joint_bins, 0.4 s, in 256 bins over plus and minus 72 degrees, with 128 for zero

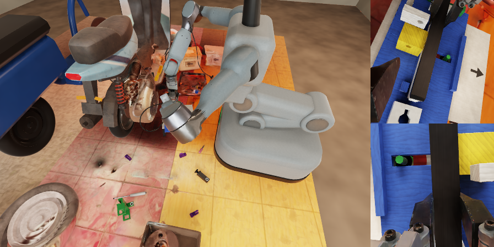R joints 23 67 -105 86 43 -15 -30, 388 -54 151, -9 24 -96, 94 35 0, 22. L joints -9 -29 88 -110 -79 11 8, 352 54 255, 18 -70 -69, -77 -54 34, 84. Camera 63 880 1126, 16 -63 -76, -97 -25 0

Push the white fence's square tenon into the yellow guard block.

128 129 128 126 128 129 127 0 128 128 128 128 128 128 128 212
